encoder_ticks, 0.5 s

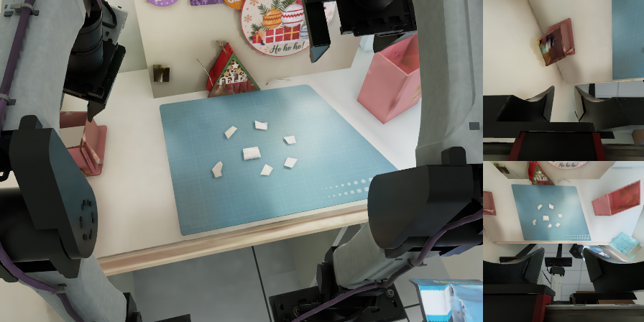R joints -10 84 111 -88 -6 -9, 270 -209 313, 48 1 -88, 1 -100 -1, 87. L joints -8 97 99 -77 -15 17, 327 177 211, 27 22 -94, -35 -88 -31, 44. Camera -120 28 706, 52 -13 -85, -21 -98 2
1929,3009,3308,1046,1985,1944,87,1952,3157,3174,1170,1879,2240,44

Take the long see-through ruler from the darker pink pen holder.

1929,3009,3308,1046,1985,1944,87,1956,3163,3172,1162,1862,2249,43
